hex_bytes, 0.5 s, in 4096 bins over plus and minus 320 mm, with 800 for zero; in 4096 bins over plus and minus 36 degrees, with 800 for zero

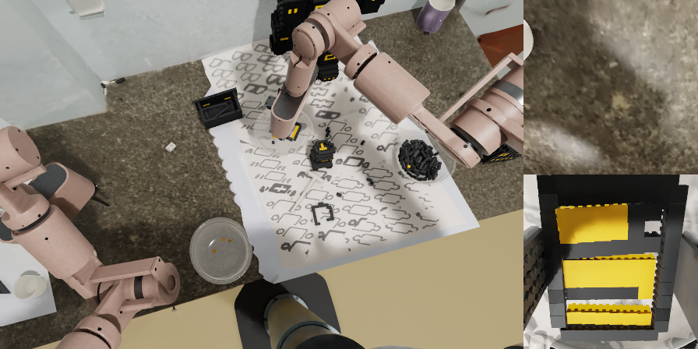R 60 751 361, -4 100 2, 43 0 90, 53. L -385 711 118, 2 100 0, 56 -1 83, 82. Camera 833, 0 96 30, 100 0 0

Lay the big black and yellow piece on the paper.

83C7817CC7CA867734DB7800800800800800800016
